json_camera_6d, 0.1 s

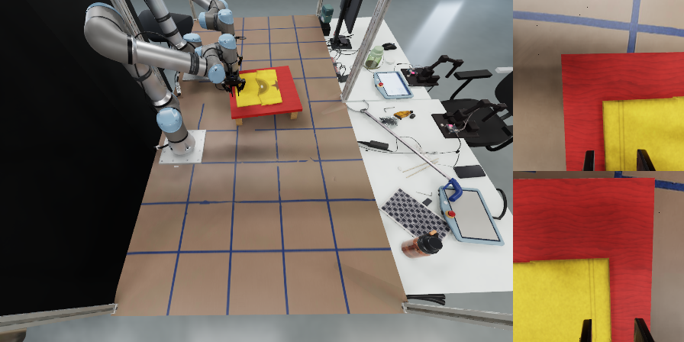R -125 -457 1214, 4 50 87, -99 12 -2, 33. L -150 -659 1334, 4 50 87, 99 -12 2, 33. Camera 985, -3 -50 -87
{"right": {"position": [-0.125, -0.457, 1.214], "rotation": [0.111, 0.860, -0.498, -0.993, 0.116, -0.020], "gripper": 0.033}, "left": {"position": [-0.150, -0.659, 1.334], "rotation": [-0.112, -0.861, 0.496, 0.993, -0.115, 0.024], "gripper": 0.033}}

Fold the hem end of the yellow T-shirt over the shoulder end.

{"right": {"position": [-0.120, -0.434, 1.245], "rotation": [0.128, 0.856, -0.501, -0.991, 0.128, -0.034], "gripper": 0.033}, "left": {"position": [-0.149, -0.637, 1.364], "rotation": [-0.129, -0.862, 0.491, 0.991, -0.128, 0.035], "gripper": 0.033}}
